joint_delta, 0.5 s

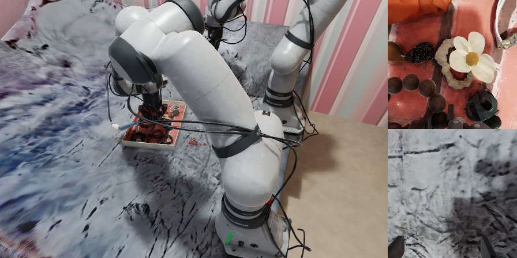R joints -6 -20 -16 -153 -7 133 -22, 370 -448 214, 0 0 -100, 11 -99 0, 89. L joints 3 39 -37 -113 33 141 7, 505 -37 51, -1 -4 -100, -89 -46 3, 21. Camera -21 701 767, 30 -69 -66, -91 -40 0

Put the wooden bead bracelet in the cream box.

R500500500500500500500501 L475533522535527488511479
